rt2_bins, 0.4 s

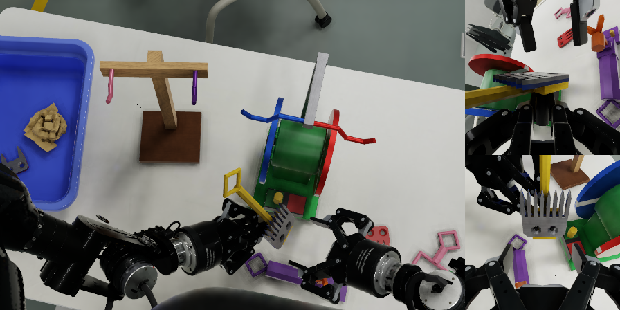R 290 -35 136, 23 73 -65, 97 -24 9, 77. L 306 32 123, 56 -69 -46, -71 -12 -69, 17. Camera 78 32 1034, 35 9 -93, 25 -97 0

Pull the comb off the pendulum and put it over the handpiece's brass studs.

0 128 128 128 129 129 128 29 127 124 129 125 127 127 255
